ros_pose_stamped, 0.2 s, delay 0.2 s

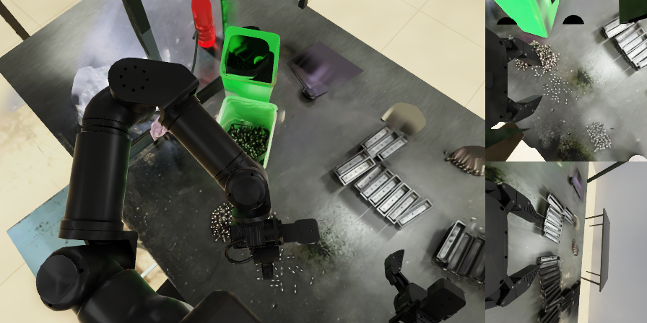R 483 -247 151, 81 9 -58, 12 -99 2, 108. L 252 56 122, 5 -5 -100, -70 -72 0, 83. Camera 145 39 991, 27 24 -93, 67 -74 0
right_pose: {position: {x: 0.4832, y: -0.2469, z: 0.1512}, orientation: {x: -0.887, y: -0.059, z: -0.457, w: 0.018}}
right_gripper: {position: 0.1078}
left_pose: {position: {x: 0.2521, y: 0.0559, z: 0.1217}, orientation: {x: 0.926, y: -0.376, z: 0.034, w: 0.014}}
left_gripper: {position: 0.0826}

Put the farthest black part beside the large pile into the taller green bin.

left_pose: {position: {x: 0.2926, y: 0.0621, z: 0.0839}, orientation: {x: 0.992, y: -0.129, z: 0.011, w: 0.000}}
left_gripper: {position: 0.0363}
